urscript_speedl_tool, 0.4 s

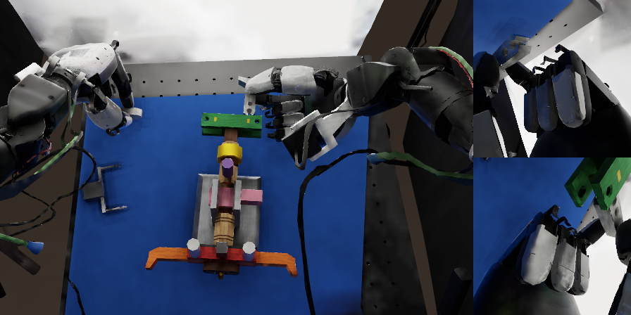R 24 594 412, -73 2 68, -5 -100 -3, 11, tips 47 92 64, 49 54 69, 27 75 4, 40 74 -11, 54 71 -26. L -172 652 414, 78 62 2, -1 -2 100, 11, tips 31 -93 68, 27 -57 71, 13 -73 13, 26 -76 -3, 41 -77 -15. Camera 684, 0 89 46, 100 0 0

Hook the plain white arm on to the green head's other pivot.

speedl(in_tool([-0.001, -0.001, -0.001, 0.00, 0.00, 0.00]), a=5) # right
rq_move(255) # right
set_thumb([0.000, 0.000, 0.000]) # right
set_index([0.000, 0.000, 0.000]) # right
set_middle([0.000, 0.000, 0.000]) # right
set_ring([0.000, 0.000, 0.000]) # right
set_little([0.000, 0.000, 0.000]) # right
speedl(in_tool([-0.014, 0.001, -0.014, 0.02, -0.02, 0.02]), a=5) # left
rq_move(255) # left
set_thumb([0.000, 0.000, 0.000]) # left
set_index([0.000, 0.000, 0.000]) # left
set_middle([0.000, 0.000, 0.000]) # left
set_ring([0.000, 0.000, 0.000]) # left
set_little([0.000, 0.000, 0.000]) # left
